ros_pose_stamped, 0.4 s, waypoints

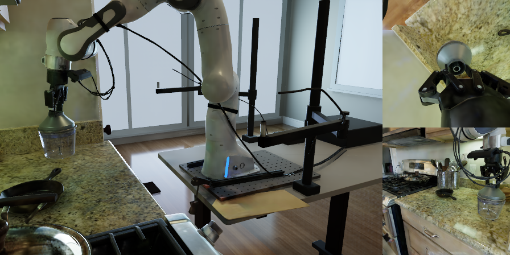R 549 -299 174, 14 -9 -99, 44 90 -2, 57. Camera 538 982 416, -38 -89 -25, -92 39 0
pose: {position: {x: 0.5493, y: -0.2987, z: 0.1743}, orientation: {x: 0.223, y: 0.971, z: -0.029, w: 0.078}}
gripper: {position: 0.0566}

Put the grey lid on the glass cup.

pose: {position: {x: 0.5529, y: -0.2987, z: 0.1699}, orientation: {x: 0.216, y: 0.972, z: -0.022, w: 0.084}}
gripper: {position: 0.0165}
